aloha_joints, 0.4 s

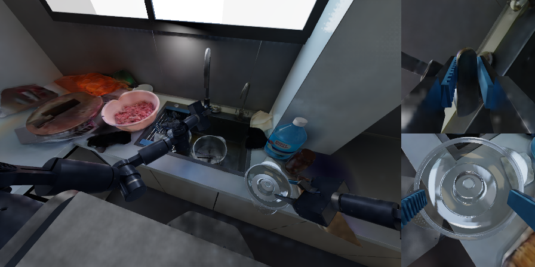R joints 142 -42 16 133 47 -63 -152, 414 -240 102, 34 48 -81, 81 -59 -1, 88. L joints -113 -102 119 -56 63 16 -15, 802 170 98, 93 -28 -25, -36 -54 -76, 20. Torso joints 503. Base. Head 17 50. Camera 149 24 661, 61 20 -77, 30 -95 -1
[-1.977, -1.787, 2.078, -0.980, 1.099, 0.274, -0.266, 0.21, 2.479, -0.727, 0.275, 2.313, 0.817, -1.107, -2.649, 0.96, 0.503, 0.000, 0.000, 0.000, 0.301, 0.879]

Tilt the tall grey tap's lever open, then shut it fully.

[-2.078, -1.828, 2.195, -0.944, 0.850, 0.538, -0.192, 0.15, 2.479, -0.727, 0.274, 2.313, 0.817, -1.107, -2.649, 0.96, 0.503, 0.000, 0.000, 0.000, 0.299, 0.878]
